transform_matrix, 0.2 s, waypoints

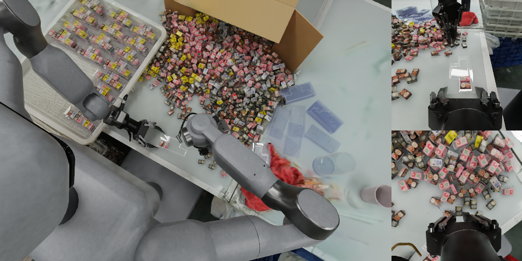R 292 -129 31, -2 0 -100, -57 -82 1, 15. L 239 35 9, 12 -76 -64, -99 -14 -1, 66. Camera 142 -197 1007, 20 12 -97, 51 -86 0
right matrix: 0.821 -0.570 -0.022 0.292 -0.571 -0.821 -0.003 -0.129 -0.017 0.015 -1.000 0.031; gripper: 0.015
left matrix: 0.087 -0.989 0.116 0.239 -0.633 -0.145 -0.761 0.035 0.769 -0.007 -0.639 0.009; gripper: 0.066

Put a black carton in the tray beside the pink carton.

right matrix: 0.920 -0.382 -0.086 0.276 -0.383 -0.924 0.009 -0.097 -0.082 0.025 -0.996 0.049; gripper: 0.011
left matrix: 0.086 -0.989 0.117 0.239 -0.633 -0.145 -0.761 0.035 0.770 -0.008 -0.638 0.009; gripper: 0.061
